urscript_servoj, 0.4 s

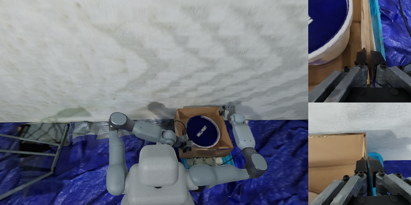R joints 3 7 -45 74 81 -36 -11, 588 -617 431, 68 -1 -74, -1 -100 0, 6. L joints -37 -84 76 -111 -105 32 -12, 237 -280 460, -6 -63 -77, -100 5 4, 6. Camera -111 18 1650, 56 -2 -83, -5 -100 -1
servoj([0.0567, 0.1303, -0.7882, 1.2863, 1.4213, -0.6214, -0.1911]) # right
rq_move(239) # right
servoj([-0.6498, -1.4680, 1.3270, -1.9410, -1.8332, 0.5618, -0.2083]) # left
rq_move(240) # left

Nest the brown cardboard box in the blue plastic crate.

servoj([0.0718, 0.1495, -0.7876, 1.1723, 1.3652, -0.6097, -0.2821]) # right
rq_move(255) # right
servoj([-0.6820, -1.5532, 1.3391, -1.8582, -1.8698, 0.5113, -0.1937]) # left
rq_move(255) # left
